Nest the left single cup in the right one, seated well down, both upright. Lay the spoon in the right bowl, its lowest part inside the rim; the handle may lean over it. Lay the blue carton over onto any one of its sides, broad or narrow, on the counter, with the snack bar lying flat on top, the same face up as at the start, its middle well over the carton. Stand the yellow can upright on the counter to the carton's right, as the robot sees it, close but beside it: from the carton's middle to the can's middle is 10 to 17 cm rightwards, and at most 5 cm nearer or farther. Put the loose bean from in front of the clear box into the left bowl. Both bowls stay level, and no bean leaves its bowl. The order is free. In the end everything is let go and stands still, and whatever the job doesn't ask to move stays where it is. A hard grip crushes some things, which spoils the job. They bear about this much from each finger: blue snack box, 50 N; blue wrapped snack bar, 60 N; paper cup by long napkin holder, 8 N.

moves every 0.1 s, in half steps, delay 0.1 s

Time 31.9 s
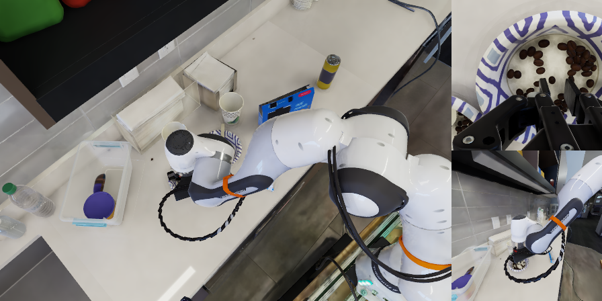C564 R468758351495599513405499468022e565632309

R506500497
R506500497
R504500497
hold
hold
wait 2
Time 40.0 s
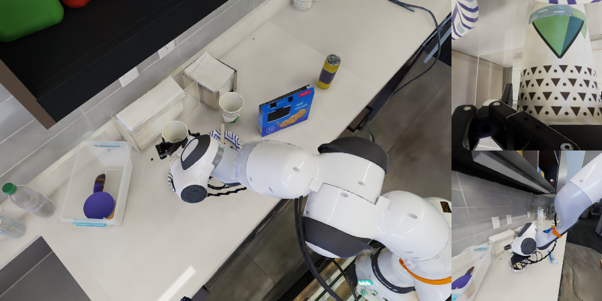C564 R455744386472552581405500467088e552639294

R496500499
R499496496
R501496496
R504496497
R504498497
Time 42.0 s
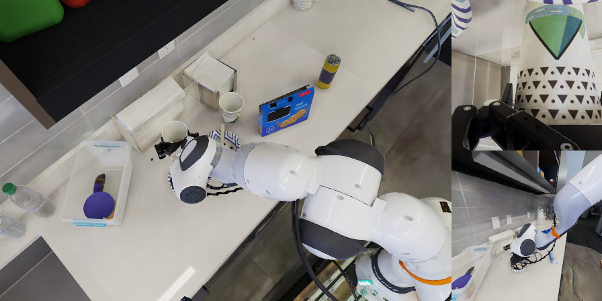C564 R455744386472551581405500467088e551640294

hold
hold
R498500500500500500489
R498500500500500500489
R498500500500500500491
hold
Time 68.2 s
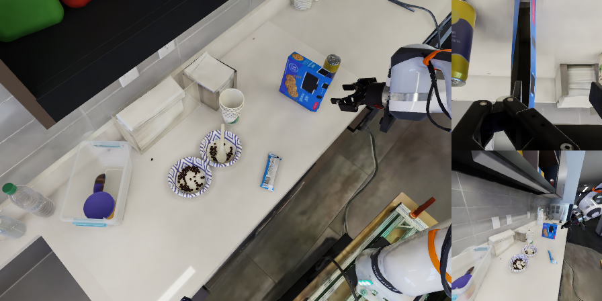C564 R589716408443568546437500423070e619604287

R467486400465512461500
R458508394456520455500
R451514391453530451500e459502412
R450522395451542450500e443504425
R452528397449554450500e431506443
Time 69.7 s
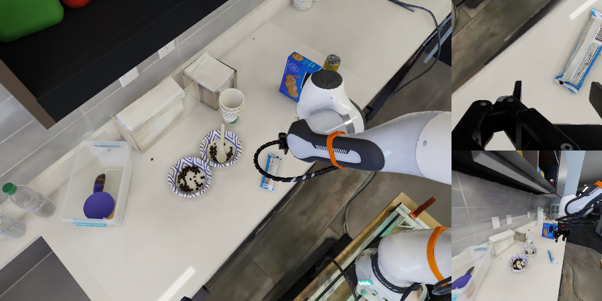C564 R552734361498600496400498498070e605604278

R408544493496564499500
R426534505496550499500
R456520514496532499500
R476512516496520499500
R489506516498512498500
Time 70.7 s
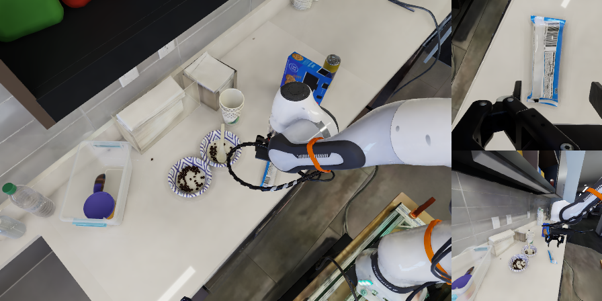C564 R539740359498600496404499527070e602606290

hold
hold
hold
R501498496
R504498497
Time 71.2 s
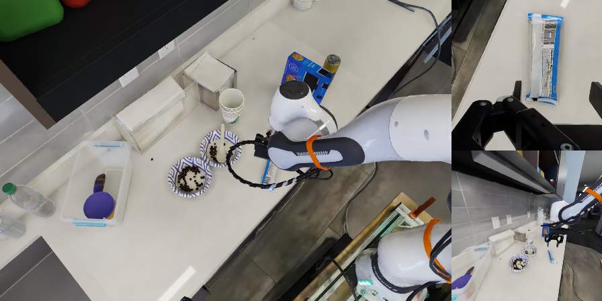C564 R539740360498600495404499528070e602606291

R504498497
R504498497
R504498497
R504498499
R502498500
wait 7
R502506500
R504516497
R503540495500502500500
R503564493
R501582492498504502500
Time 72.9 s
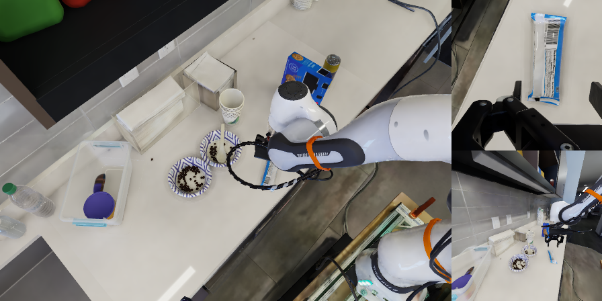C564 R540742360500600496404502528070e602606293

R494594491499504504500
R493588493497504507500
R489580496497502507500
R487566496497502507500
R487558494499502506500
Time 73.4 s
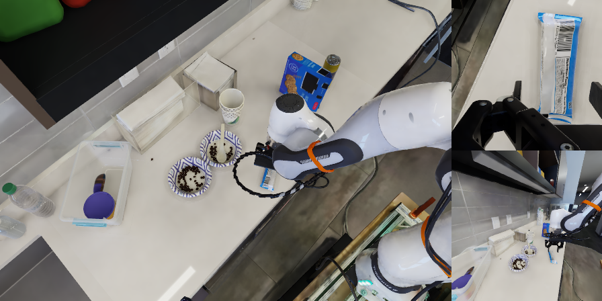C564 R541754359501600495404502529070e602609303

R485548494499502506500
R485540496501502506500
R487532496501500506500
R487526498
R487522498499500506460
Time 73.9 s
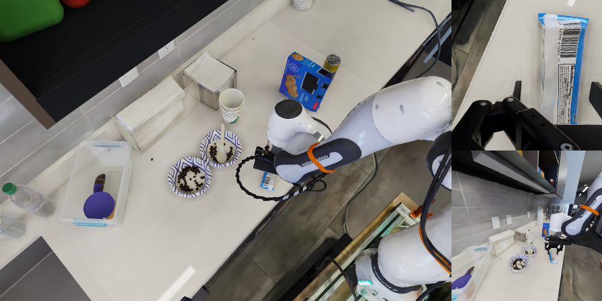C564 R541759358500600495404502529070e602611308

R489520498499502506460
R489518498501502506460
R487516498501502506460
R489516498501500504460
R491516495499500504464
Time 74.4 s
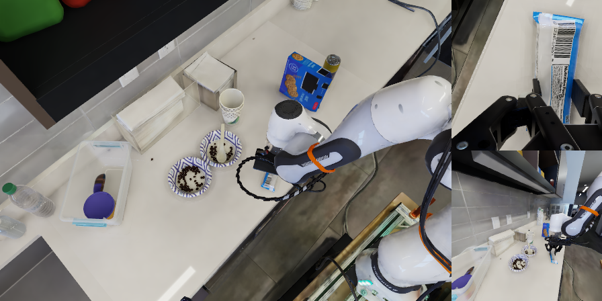C564 R540759359500600495404501529032e602611309

R491516495499500504469
R493516495499500504469
R493516495499500504469
R495516495
R495516493
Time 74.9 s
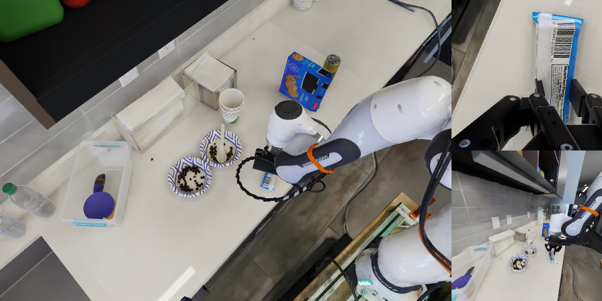C564 R540759359499600496404500529031e602611308

R495516493
R495516493
R497506492
R497498492
R497472492
R497444494
R503420506498494502490
R513402518500488498473
R530398544500476498480
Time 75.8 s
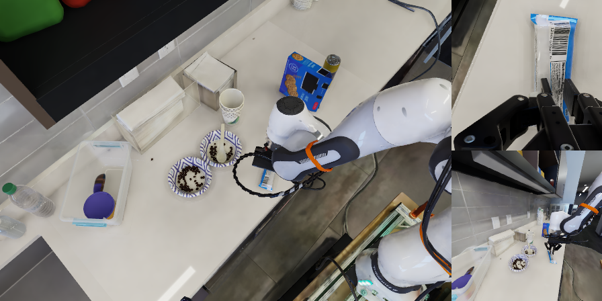C564 R538753360497600495404499529013e602610304

R537400563500468498487
R547396583500456498493
R500500500500500500500
R500500500500500500500
R492518477
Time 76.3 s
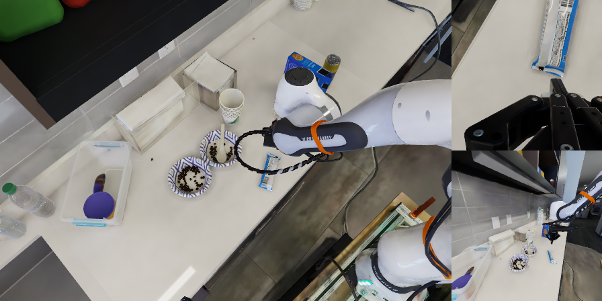C564 R543741370499600496402500517000e604607297

R493512485
R497506492
R497504494
R497504494
R497504494502500502540
R497504494500500500540
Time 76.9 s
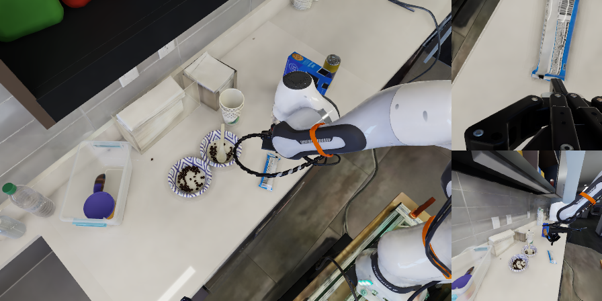C564 R542742369499600496402500518003e604607298

R499504496500500500540
R500500500500500500540
R499508494500502500540
R496516487500504500534
R486534468500510500525
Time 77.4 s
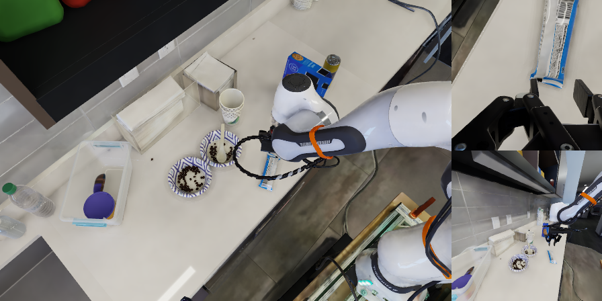C564 R542743367499600496402499518051e603607298

R479552451498516500516
R476562445498516502506
R475568446496516503500
R481564461496512501500
R488560476498508500500
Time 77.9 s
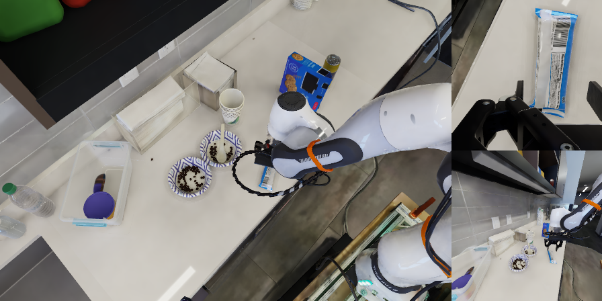C564 R538753358498600496404499527066e602609302

R492552491
R498546500
R499538504
R499532504
R499522504
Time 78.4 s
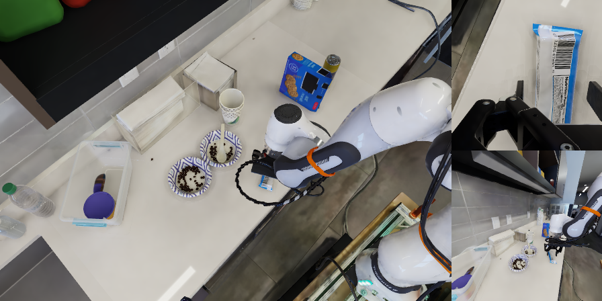C564 R538761356497600496404499529066e601612309

R499516506
R499510508
R499506508
R499504508
R499502508
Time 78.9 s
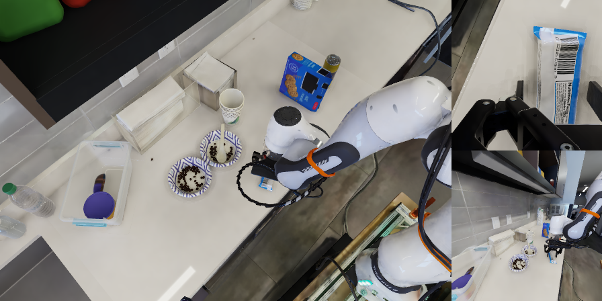C564 R538762356497600496404498529066e601613311

R500502510
R499502508
R497502507
R498502502
hold
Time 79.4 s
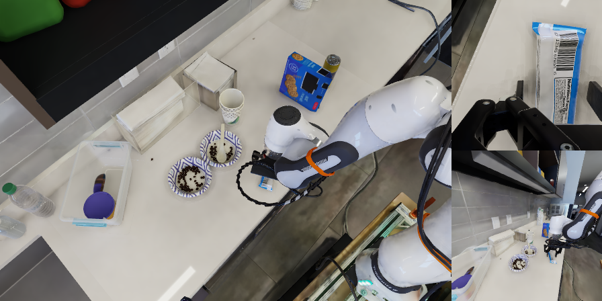C564 R537763357497600496404499529066e601613311

hold
hold
hold
hold
R502498500500500498460
R502498500500500498460
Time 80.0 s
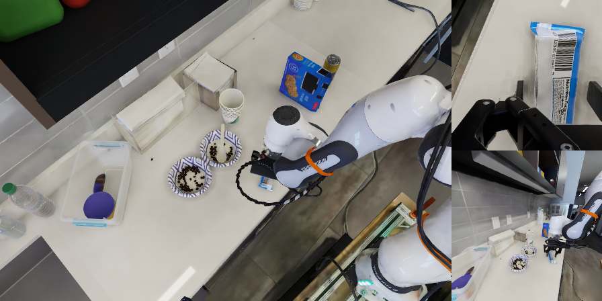C564 R537763357497600496404499529063e601613312

R502498500498500498460
R502498500498500500460
R500498500500500500460
R502500498500500500464
R502500498500500500464
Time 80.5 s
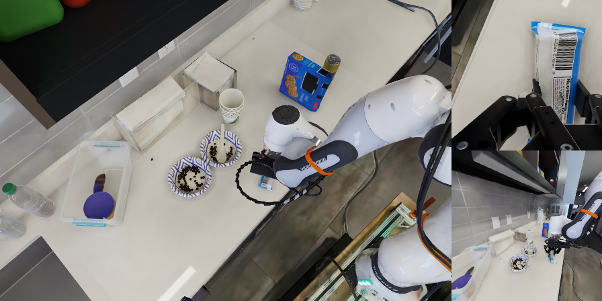C564 R537763357498600496404499529037e601613311

R502492498500500500464
R502482498
R500456498
R500430500500500498490
R506402511500492498490
R516386520502488498490
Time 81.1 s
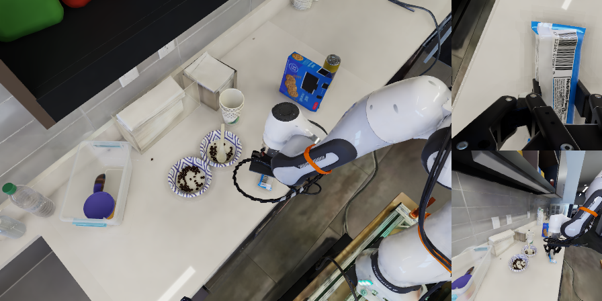C564 R536757357498600494405500530037e601611308

R527384542504476499490
R538390556504468499490
R546390577504458501490
R550388591502452502490
R555384606500446502490
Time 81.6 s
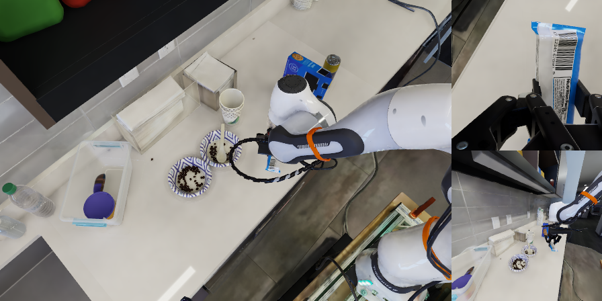C564 R542738368500600495401501511037e603607296

R556382616500442502490
R555384622498438502490
R556388626498438502490
R559398634500436502490
R559410642500436502490
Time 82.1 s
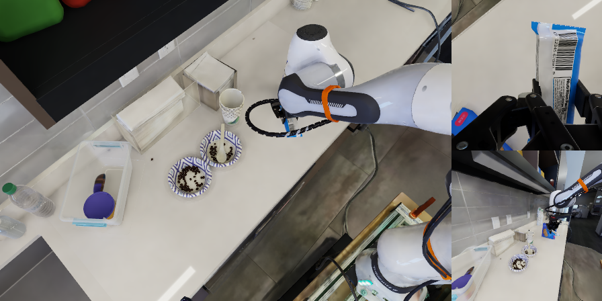C564 R554714393502600496404501471037e607607298

R558428650498436502490
R559444658496436503490
R558466665496436503490
R559482668494436503490
R551504658494442503490
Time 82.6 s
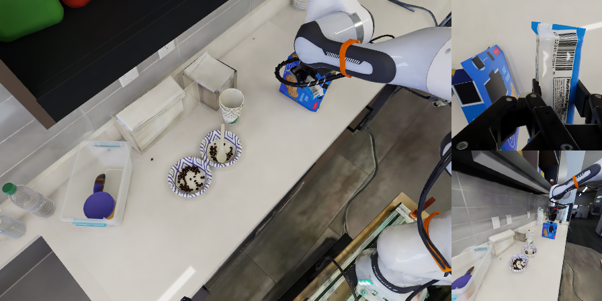C564 R566704416504600497420502440037e610611310

R545518646497448505490
R530530615497460505490e508564596
R518534584499470504490e502552573
R505530552498480502490
R495524529500488500490
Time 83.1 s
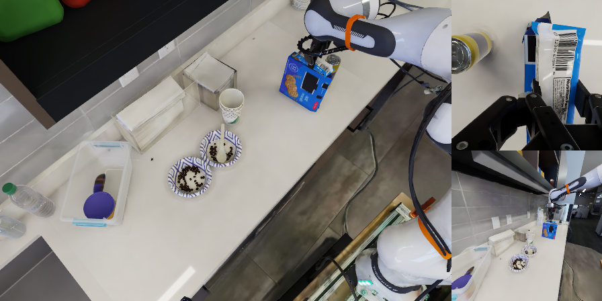C564 R573710435503600495435498424037e613620326

R493518517502492500490
R496514513502494500490
R500510512504494499490
R500508514504494499490
R500506514504494499490
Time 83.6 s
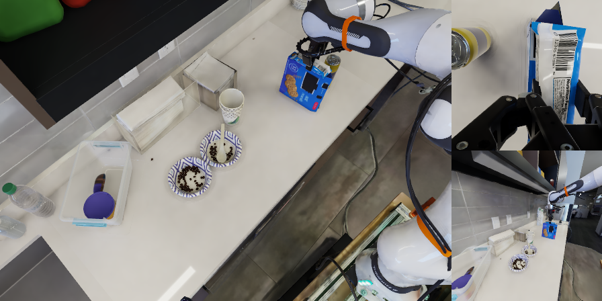C564 R572712435503600494436498423037e613622329

R500504514504496499490
R500504514504496501490
R500502514504496501490
R500502514504496501490
R498502513504496501490
R498502511
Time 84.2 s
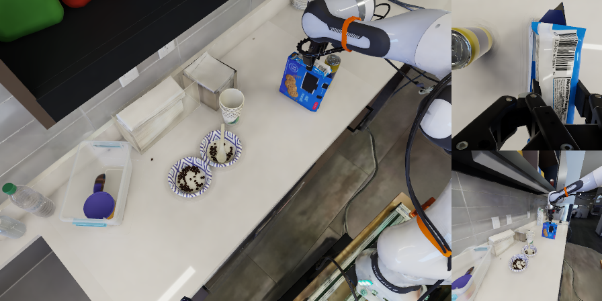C564 R573713436503600495437498422037e613622329

R497502507
R499500504
hold
hold
hold
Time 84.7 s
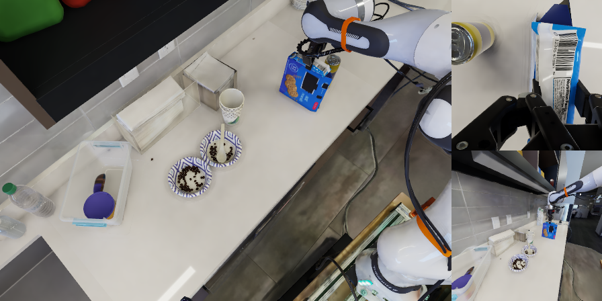C564 R572713437503600496438499422037e613622329

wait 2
R500500500500500500538
R500500500500500500538
R500500500500500500538
R500502500500500500529
R502498498500500500519
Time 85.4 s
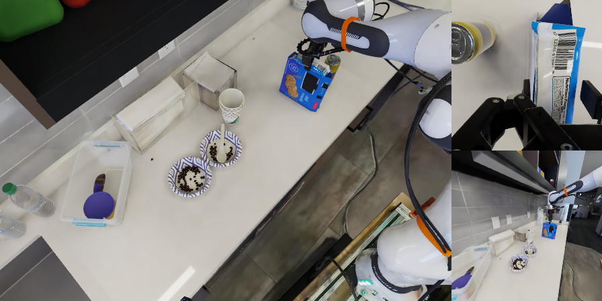C564 R572713437503600496438499422064e613622329

R503494495500500500510
R507486493
R512476490
R517464483
R524454476
